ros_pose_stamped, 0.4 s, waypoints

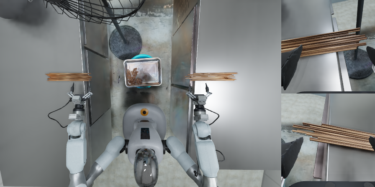R 487 -346 832, 93 -5 -36, 3 -98 22, 92. L 487 439 828, 93 4 -37, -4 -98 -20, 92. Camera 530 20 1600, -14 2 -99, 0 -100 -2
right_pose: {position: {x: 0.4872, y: -0.3460, z: 0.8318}, orientation: {x: 0.822, y: 0.075, z: 0.559, w: 0.080}}
right_gripper: {position: 0.0922}
left_pose: {position: {x: 0.4874, y: 0.4389, z: 0.8285}, orientation: {x: -0.824, y: 0.072, z: -0.558, w: 0.070}}
left_gripper: {position: 0.0922}

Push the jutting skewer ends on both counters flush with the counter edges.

right_pose: {position: {x: 0.5105, y: -0.2950, z: 0.8240}, orientation: {x: 0.797, y: 0.108, z: 0.583, w: 0.111}}
left_pose: {position: {x: 0.5141, y: 0.3947, z: 0.8204}, orientation: {x: -0.800, y: 0.103, z: -0.583, w: 0.096}}
